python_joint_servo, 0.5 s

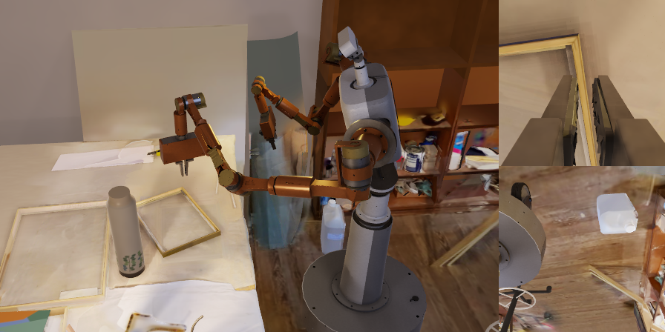R joints 127 -78 -67 -104 11 145 -4, 436 -456 -97, -31 -1 -95, 1 -100 1, 84. L joints -7 94 -50 -52 -50 113 4, 740 105 96, 1 1 -100, -87 -49 -1, 6. Base. Camera 331 1712 1246, 8 -82 -56, -99 -10 0
right.servo_j([2.214, -1.369, -1.162, -1.810, 0.190, 2.528, -0.073])
right.gripper.move(0.084)
left.servo_j([-0.121, 1.640, -0.879, -0.905, -0.869, 1.964, 0.074])
left.gripper.move(0.006)
base.move(0.000, 0.000, 0.000)

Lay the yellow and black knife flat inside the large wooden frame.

base.move(0.009, -0.007, -0.051)
